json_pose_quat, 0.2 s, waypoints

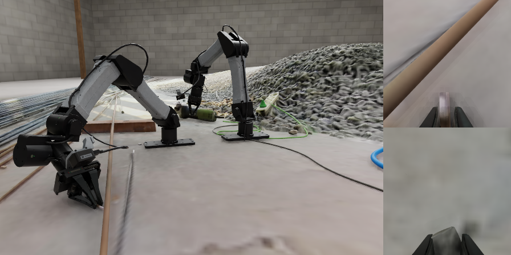R 306 -9 74, 5 20 -98, 94 -34 -2, 20. L -452 411 12, -70 -52 -49, -59 81 0, 12. Camera -1052 344 304, 95 -24 -21, -25 -97 -1
{"right": {"position": [0.306, -0.009, 0.074], "rotation": [0.069, -0.813, -0.572, -0.080], "gripper": 0.020}, "left": {"position": [-0.452, 0.411, 0.012], "rotation": [0.482, 0.266, -0.820, 0.159], "gripper": 0.012}}

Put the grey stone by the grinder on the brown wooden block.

{"right": {"gripper": 0.015}, "left": {"position": [-0.451, 0.411, 0.009], "rotation": [0.477, 0.266, -0.822, 0.160], "gripper": 0.003}}
